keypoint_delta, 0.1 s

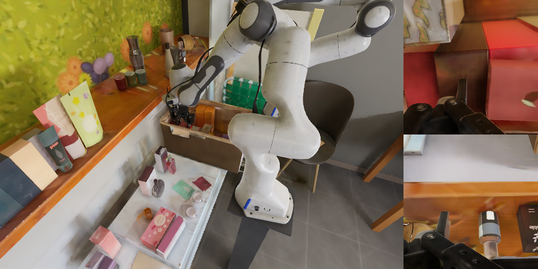R 142 342 1189, -46 86 22, -40 1 -92, 88. L -106 733 861, -1 100 0, 89 1 -45, 70. Camera 932, 0 68 73, 100 0 0

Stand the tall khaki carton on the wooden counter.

L507464501471498503539502482
